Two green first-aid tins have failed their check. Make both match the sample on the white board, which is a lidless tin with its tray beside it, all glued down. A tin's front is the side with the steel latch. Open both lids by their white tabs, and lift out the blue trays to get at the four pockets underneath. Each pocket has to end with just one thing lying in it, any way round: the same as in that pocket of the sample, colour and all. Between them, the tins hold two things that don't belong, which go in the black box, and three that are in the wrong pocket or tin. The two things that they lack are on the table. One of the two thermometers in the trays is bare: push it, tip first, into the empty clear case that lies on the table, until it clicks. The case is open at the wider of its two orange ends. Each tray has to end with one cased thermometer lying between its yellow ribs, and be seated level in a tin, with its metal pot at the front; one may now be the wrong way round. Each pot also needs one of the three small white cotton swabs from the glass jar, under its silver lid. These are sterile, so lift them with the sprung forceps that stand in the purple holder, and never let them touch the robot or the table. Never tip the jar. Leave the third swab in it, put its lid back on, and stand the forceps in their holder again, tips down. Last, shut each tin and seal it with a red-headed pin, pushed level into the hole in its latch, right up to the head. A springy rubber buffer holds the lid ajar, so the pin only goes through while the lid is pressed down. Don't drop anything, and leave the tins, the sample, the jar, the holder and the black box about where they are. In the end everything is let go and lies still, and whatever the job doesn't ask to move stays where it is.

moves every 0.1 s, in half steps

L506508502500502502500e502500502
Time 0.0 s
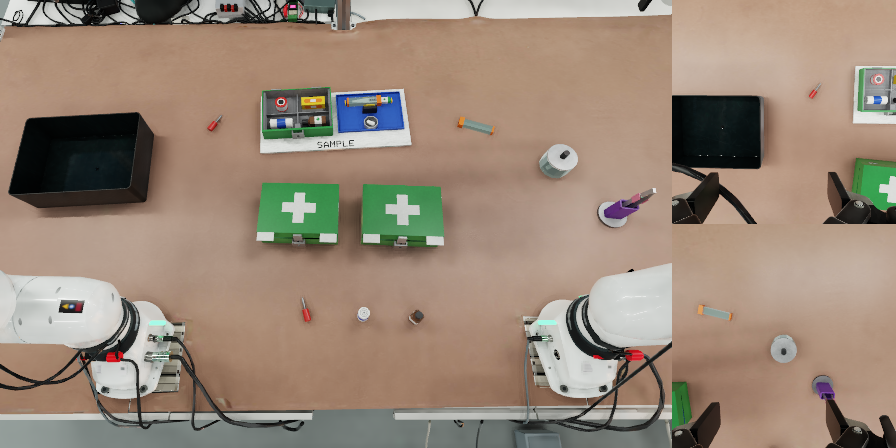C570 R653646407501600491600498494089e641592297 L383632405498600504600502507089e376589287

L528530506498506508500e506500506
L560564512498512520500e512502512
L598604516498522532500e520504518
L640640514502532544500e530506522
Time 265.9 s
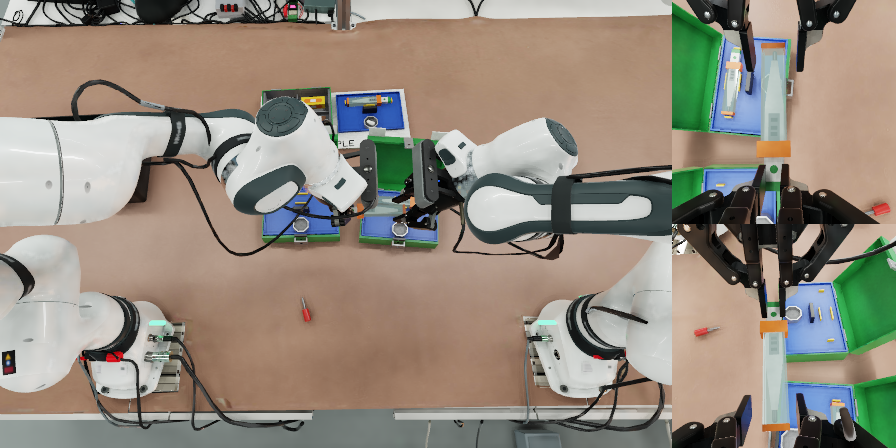C570 R530702331442582501502500600041e647589272 L506703331528596500501500400016e390590283

R532450500 L464498500
R546432498 L452498502
R584442508496514498500 L426516518
R620458520496528492500 L402536530
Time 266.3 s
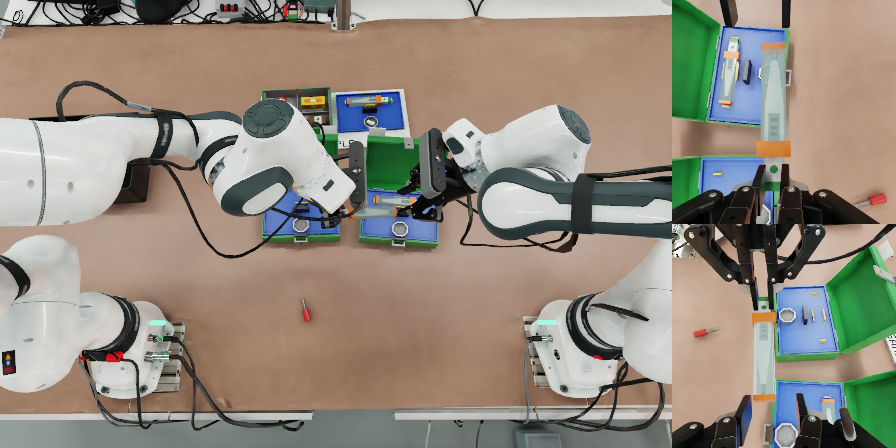C570 R534696334443582503504499600041e652590267 L500704331528596500501499400016e386589283

R656500534494544486500 L388572556
R674534544494556480500 L384600572
R682558550494562476500 L384614586
R680568554492564474500 L388618590500500500490
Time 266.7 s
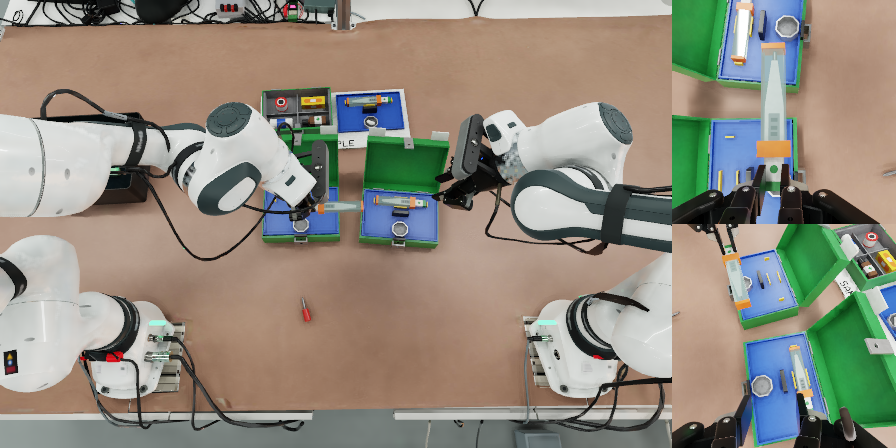C570 R556700343452587514530501595041e656593256 L482717340528596500501500400016e383589285

R678566558490566476500 L390612600
R674560562488568478500 L390606608
R674556564488568478500 L410598598
R672554564486568478500 L428592586
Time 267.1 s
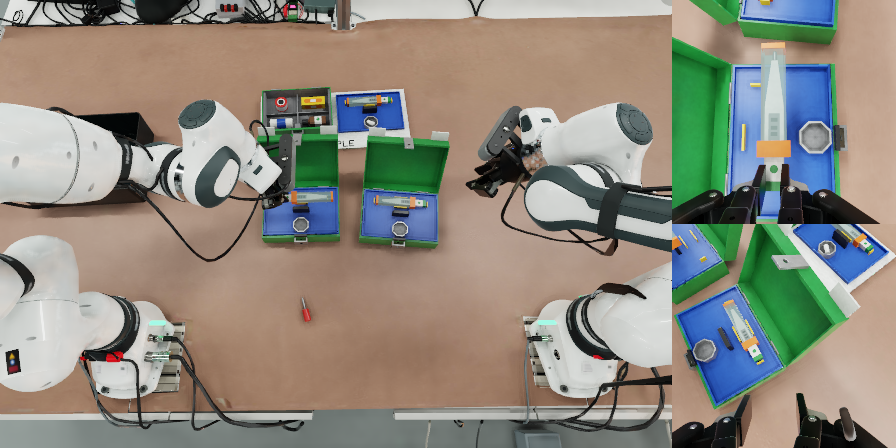C570 R577709353465591522556502583041e651593250 L466730351529596499502498400016e388590288

R672556564484568478500 L460572558
R670558564480570480500 L486552540
R668560566476570482500 L506534530
R664558570472570484500 L514522526
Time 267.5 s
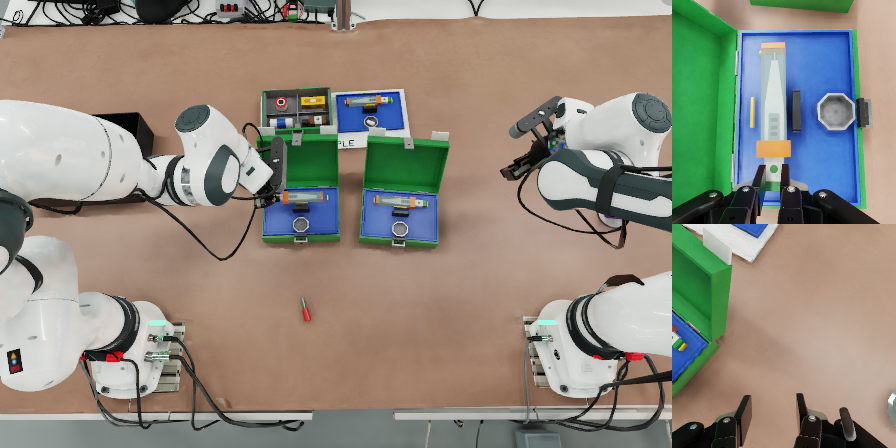C570 R605716364483595525584500555041e640592253 L460739355527596500502499400016e395592291

R660554576470570486500 L514514524
R658552580470570488500 L512512524
R658550580468570492500 L510510524
R658546580466570494500 L508510524
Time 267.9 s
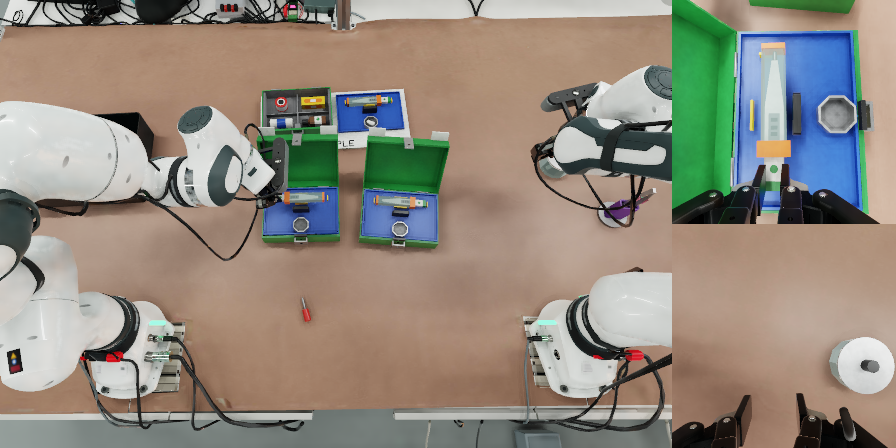C570 R629723376495598518597501523041e635589270 L461740355527596500502499400016e397593291

R658544578466570496500 L508510524
R658540580466570498500 L508510524
R628550562472556500500 L508510524
R598560546478542500500 L508510524
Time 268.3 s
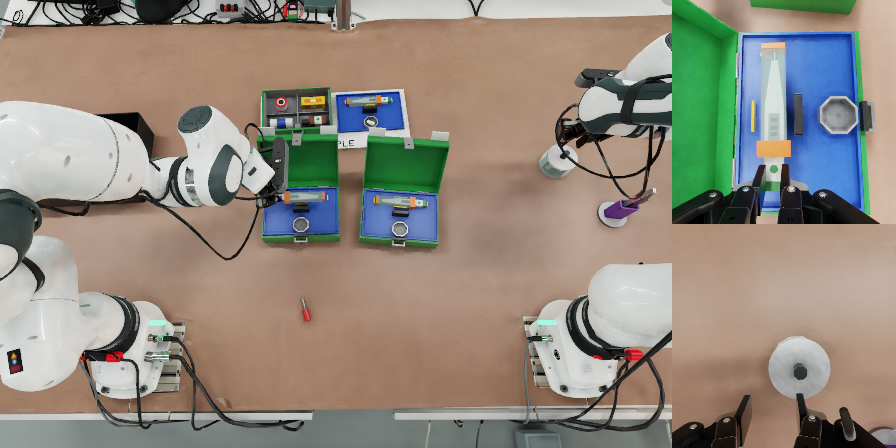C570 R650728387499600506600502491041e639590290 L461740356528596500502499400016e397593291

R558558522484526498500 L506510522
R528548506488514498500 L504508514
R514530498492508496500 L502504508
R512516496496506496500
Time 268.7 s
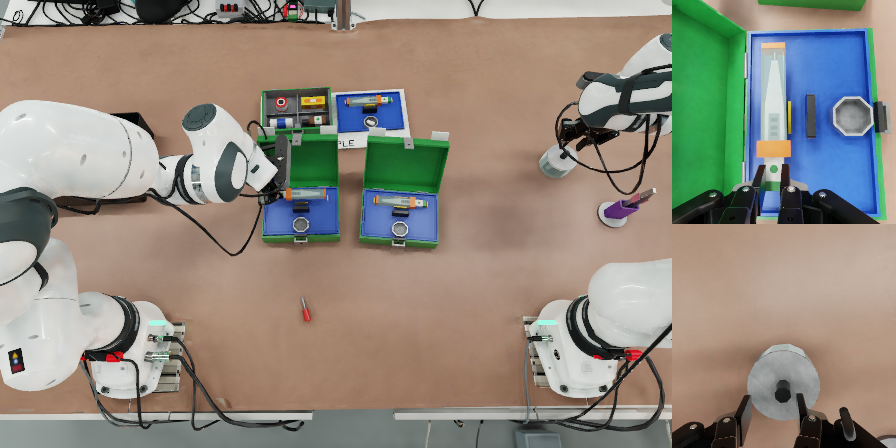C570 R654736389498600501599502484041e642593300 L461742359527596501501500400016e400594292

R514506496498504496500 L502496498
R514502496498504496500 L500494496
R514500496498504496500 L500494494
R514500496498504496500 L500494494
R514500496498504496500 L500494494
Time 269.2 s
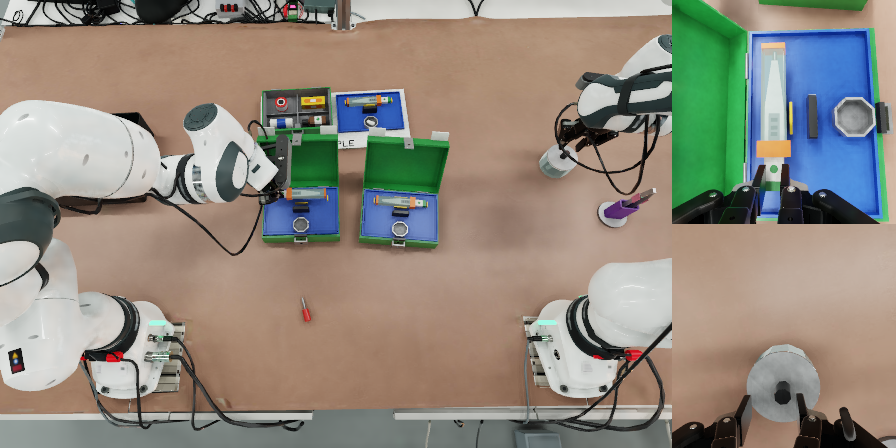C570 R654737389498600501599502484041e643593301 L462742359527596501501501400016e401594292

R514500496498504496500 L500494494
R512500496 L500494494
R510500496 L500494494
R508500496 L498494494
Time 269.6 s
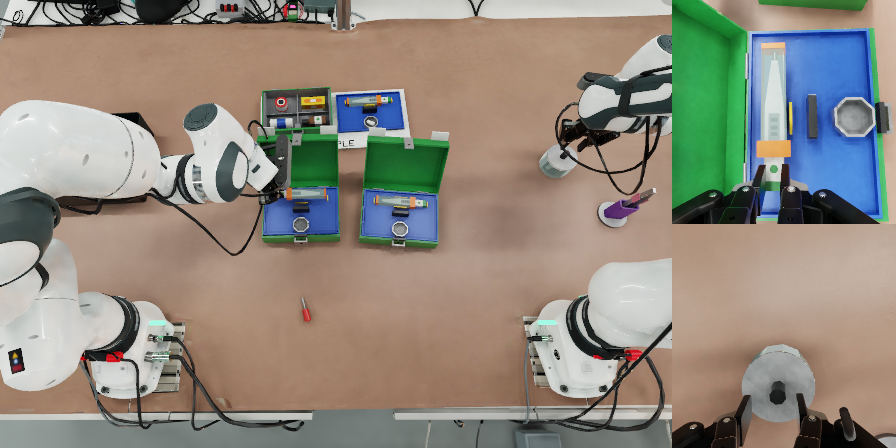C570 R655737389500600500598500482041e643593301 L462742359527596501501501400016e401594292

R504500496 L498494494
L498494494
L498494494
L498494494
L498494494
L498494494
L498494494
L498496494
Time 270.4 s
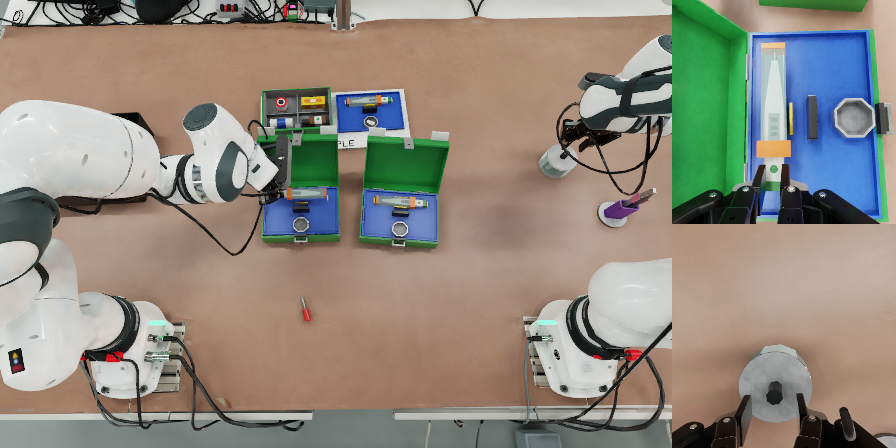C570 R655737389500600500598500482041e643593301 L462741359527596501501501400016e400594292

L498496494
L498498494
L496500494
L496500496
L496500496
L498500496
L498500496
L498500496
L498500496
L498500496
L498500496
L498500496
hold
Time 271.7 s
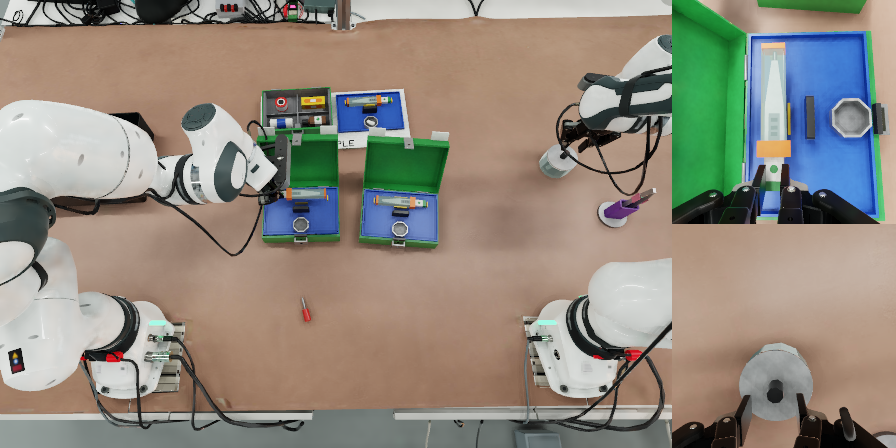C570 R655737389500600500598500482041e643593301 L462741358528596501501500400016e400594292

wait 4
L500506502
L498512504500500498490
L498518504500502496490
L498522506
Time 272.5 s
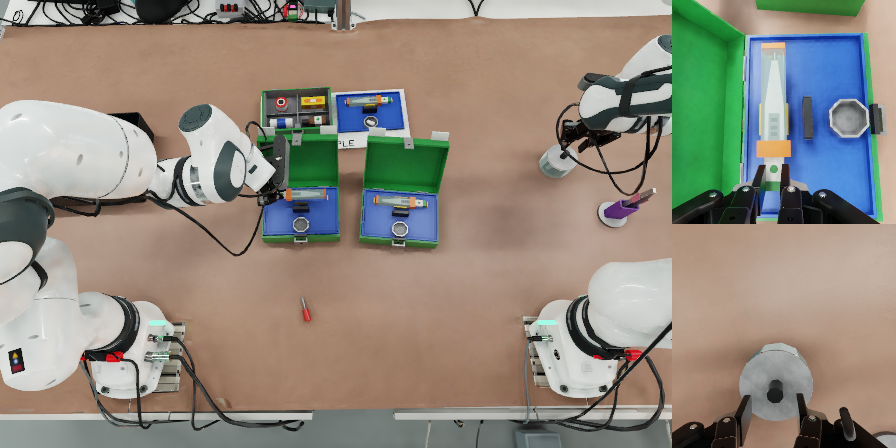C570 R655737389500600500598500482041e643593301 L462741358529596500501500400016e399594292

L498522506
L498520508
L500518510
L500518510
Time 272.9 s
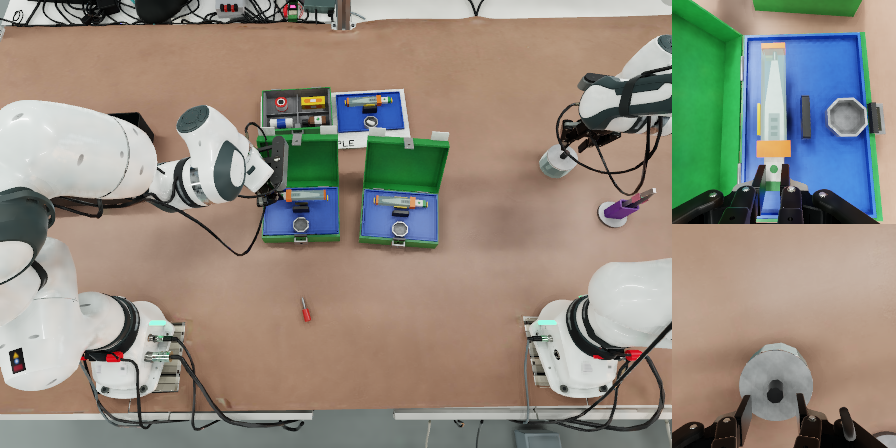C570 R655737389500600500598500482041e643593301 L462741358531595500501500400016e400594292

L500518510
L500518510
L500518510
L498518510
L500516510
L502512512
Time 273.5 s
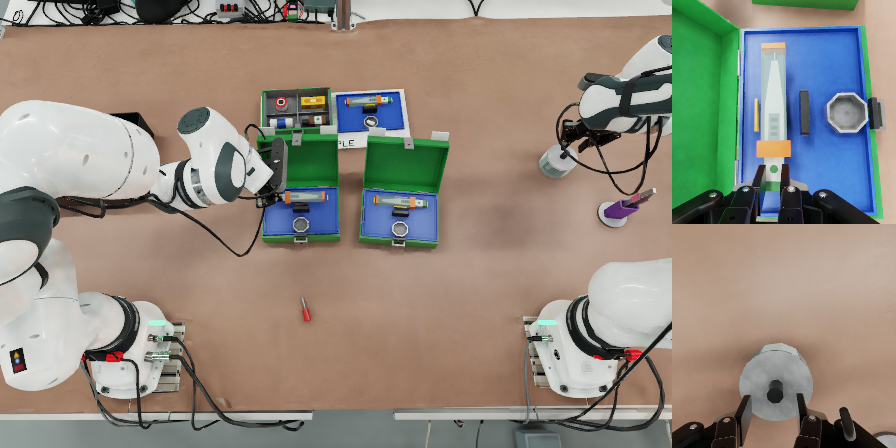C570 R655737389500600500598500482041e643593301 L461743357530595499500499400016e400594293

L506506512
L508502514
L508502514
L508502514
L506502512
L506504512
L506504512
L506504512
L506504512
L506502512
L506502512
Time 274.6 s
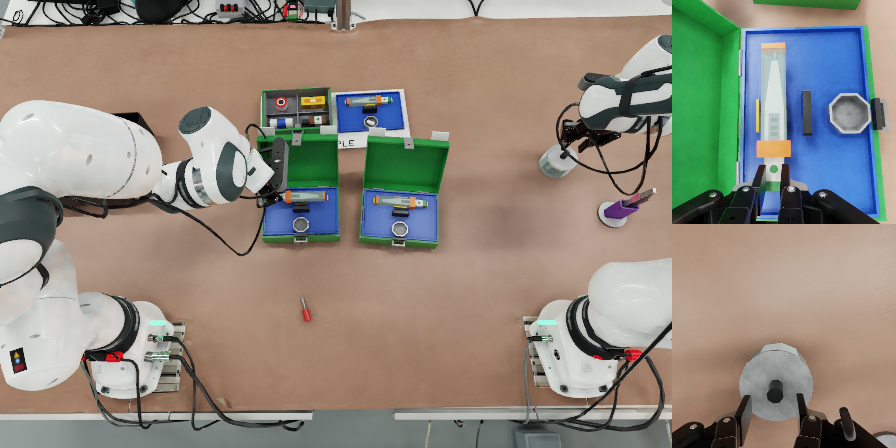C570 R655737389500600500598500482041e643593301 L461743358530595500500499400016e401595293

L504502510
L502502506
L502502504
L502502504
L502500504
L502500504
L502506504
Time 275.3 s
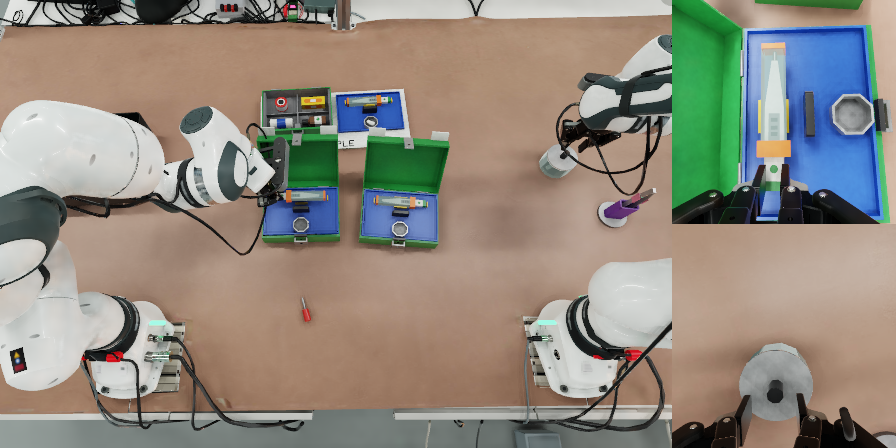C570 R655737389500600500598500482041e643593301 L461744358530596500500500400016e402595293

L502512504
L502512506
L502510506
L502506508
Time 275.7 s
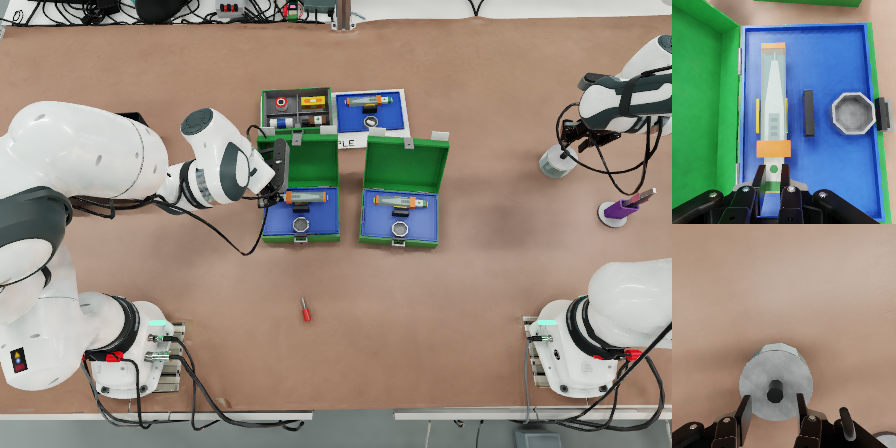C570 R655737389500600500598500482041e643593301 L461745358530596499500499400016e403595294

L502502506
L502500506
L502500506
L502500506
L502500506
L500500506
L500500504
L500500504
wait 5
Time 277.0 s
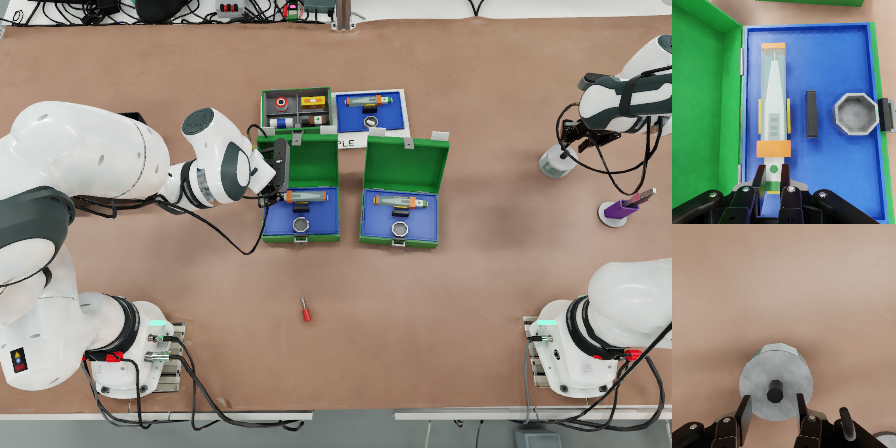C570 R655737389500600500598500482041e643593301 L461745359529596500500500400016e403596294

hold
hold
hold
L500504500
L500508500
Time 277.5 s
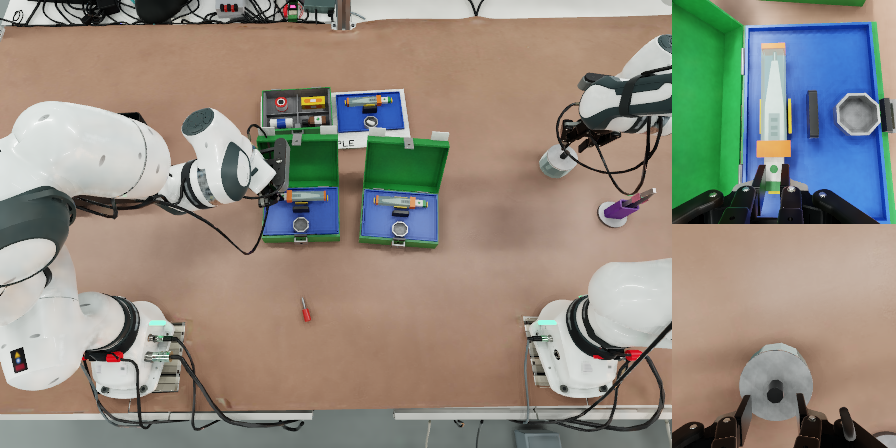C570 R655737389500600500598500482041e643593301 L461745359530596500501500400016e404596294

L500510500
L500512500
L500512502
L500512502
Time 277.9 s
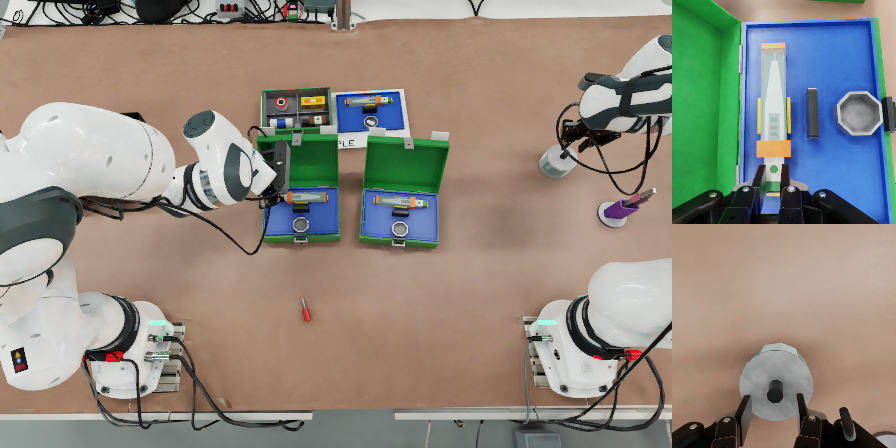C570 R655737389500600500598500482041e643593301 L461747359530596500501500400016e405596294

L500512502
L500512502
L500512502
L500512502
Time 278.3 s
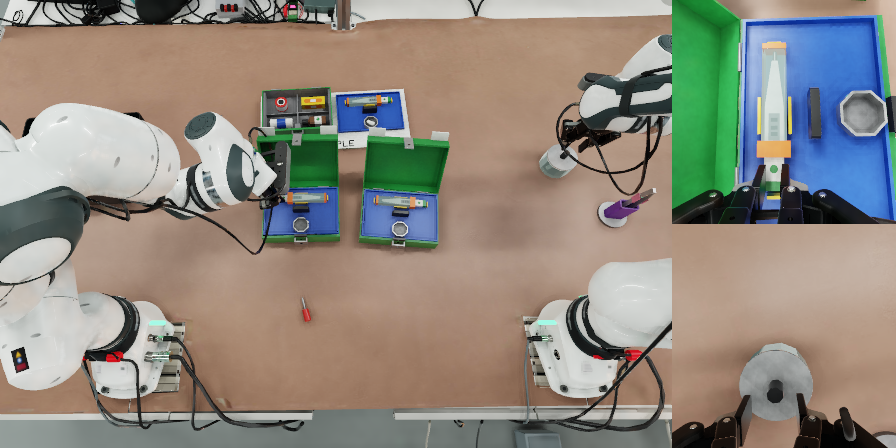C570 R655737389500600500598500482041e643593301 L462748359530595500501500400016e407597295

L498510500
L500500500
L500500500500500500490
hold
hold
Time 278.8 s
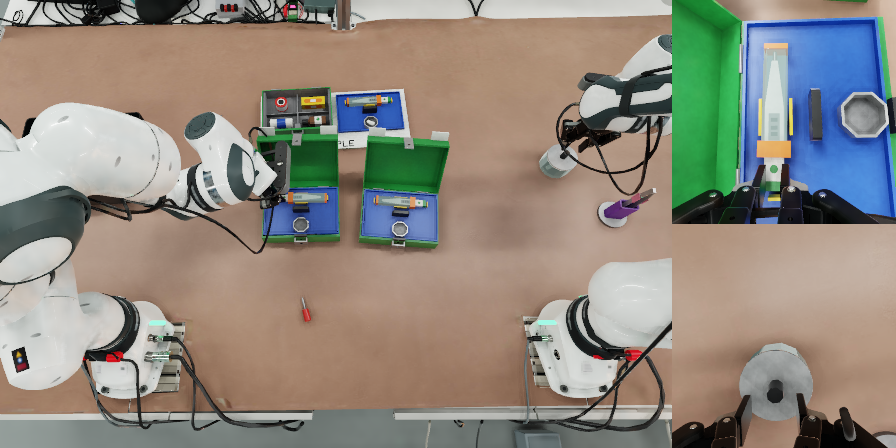C570 R655737389500600500598500482041e643593301 L462748359530595500501500400016e407597295

L500500500500500500514
L500500500500500500511
L500500500500500500511
L500500500500500500505
